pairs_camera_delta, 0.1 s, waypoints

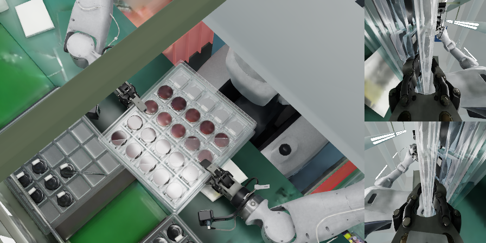R -110 -32 1139, 71 69 -10, -10 25 96, 24. L 62 120 1087, -71 -60 36, -10 -42 -90, 25. Camera 1150, 0 -34 -94

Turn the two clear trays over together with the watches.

R: position x=+2 y=+2 z=+4 rotation rx=+0.2 ry=-0.2 rz=-0.6 grip=-24 | L: position x=+0 y=+0 z=+1 rotation rx=+0.0 ry=+0.0 rz=-0.3 grip=-25
